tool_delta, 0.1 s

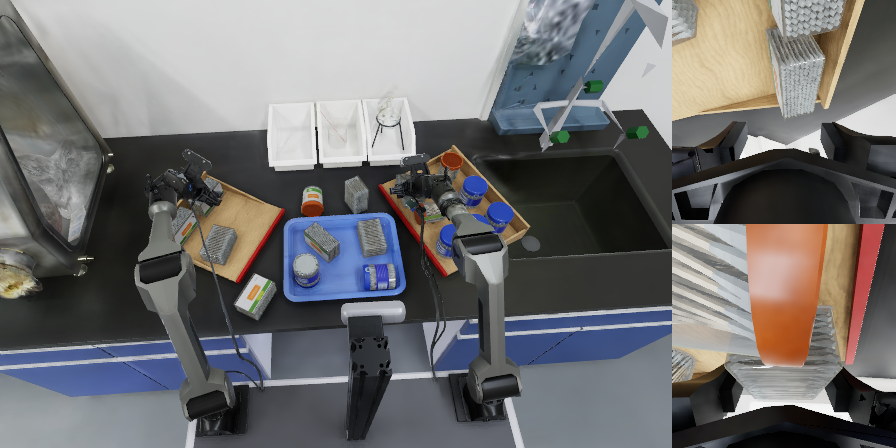R 220 980 785, -12 78 61, -98 1 -21, 69. L -383 901 726, 11 76 64, -85 -25 45, 72. Camera 1032, -1 83 55, 100 1 0

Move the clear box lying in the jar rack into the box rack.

R471500465500497500482 L490490493487501518499
